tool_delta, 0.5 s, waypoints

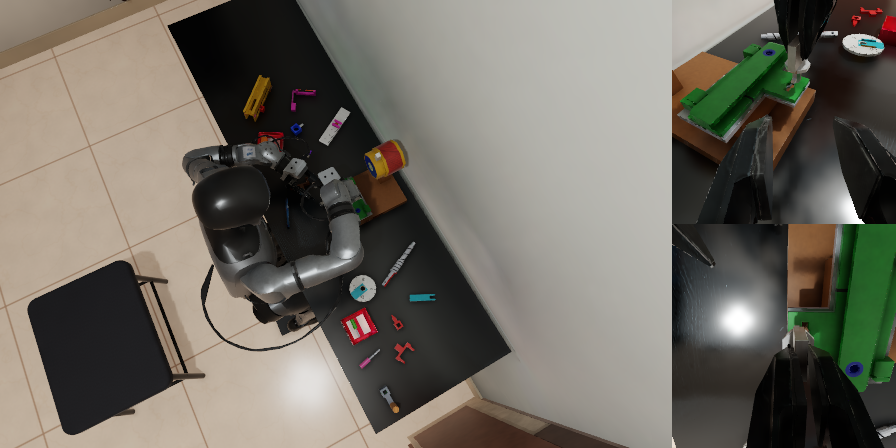R 4 1140 382, -8 99 14, 88 1 48, 7. L -59 1151 427, 78 34 -53, -56 0 -83, 36. Camera 1257, 0 96 28, 100 0 0

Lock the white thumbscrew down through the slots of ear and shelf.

R501506503499499501493 L500500500500500500501
